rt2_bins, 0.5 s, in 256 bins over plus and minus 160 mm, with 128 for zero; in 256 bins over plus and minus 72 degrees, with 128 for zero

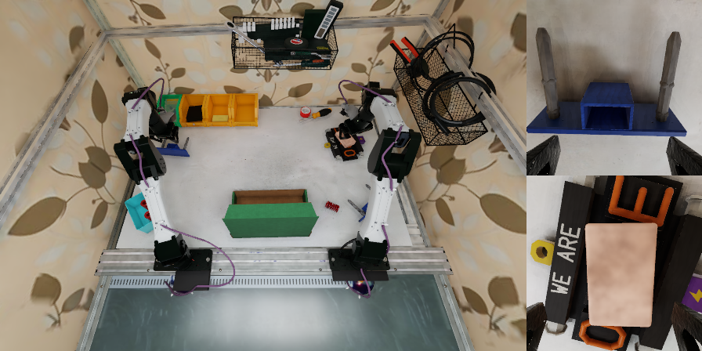R 503 -349 84, 18 12 -98, 41 -91 -4, 80. L 483 434 94, 6 -1 -100, -10 -99 0, 71. Camera -114 -4 840, 49 3 -87, 0 -100 -4

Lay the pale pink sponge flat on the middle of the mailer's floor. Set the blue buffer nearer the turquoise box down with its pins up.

0 128 128 128 128 128 128 34 128 128 128 128 128 128 55
